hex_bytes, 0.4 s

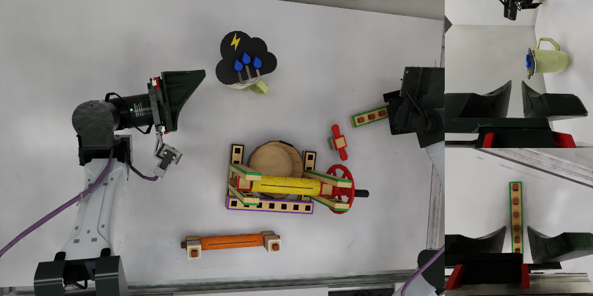R 571 662 59, 68 70 20, 27 1 -96, 53. L 43 535 92, 99 0 17, 0 100 1, 22. Camera 702, 16 98 -6, 99 -16 0

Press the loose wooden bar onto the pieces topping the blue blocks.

7EF801843800800800630800800800800800800BF1
